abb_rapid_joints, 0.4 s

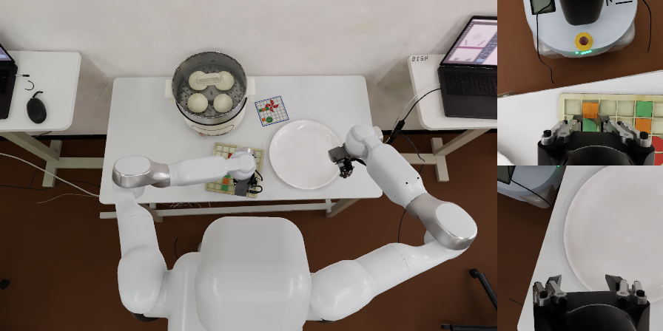R joints 15 25 -67 90 -4 -7 -69, 448 -368 130, 0 0 -100, 94 35 0, 70. L joints -6 -71 72 -88 32 -23 68, 386 -12 23, 0 0 -100, 13 99 0, 24. Camera 49 -21 1396, 30 0 -95, 2 -100 1
T_ROB_R: MoveAbsJ [15.3,24.6,-66.9,89.9,-3.7,-7.0,-69.1], vmax, fine, tool0;
T_ROB_R: g_MoveTo 70.1;
T_ROB_L: MoveAbsJ [-5.8,-70.8,72.4,-87.9,32.4,-22.8,67.6], vmax, fine, tool0;
T_ROB_L: g_MoveTo 23.8;

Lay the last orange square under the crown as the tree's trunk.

T_ROB_L: MoveAbsJ [-5.5,-70.9,72.6,-87.5,32.6,-22.9,67.4], vmax, fine, tool0;
T_ROB_L: g_MoveTo 19.9;
